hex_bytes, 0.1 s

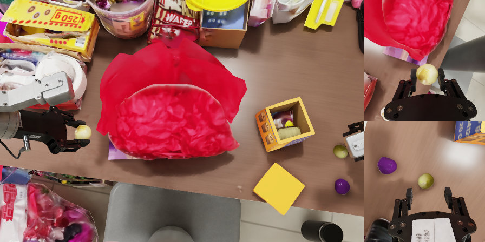R 419 797 132, -25 96 -9, -35 0 94, 54. L -185 688 136, 62 79 3, 32 -22 -92, 34. Camera 865, 2 97 23, 100 -2 0

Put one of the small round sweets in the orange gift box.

8017FC7FB80080080035C90F8838997B181E8398E7
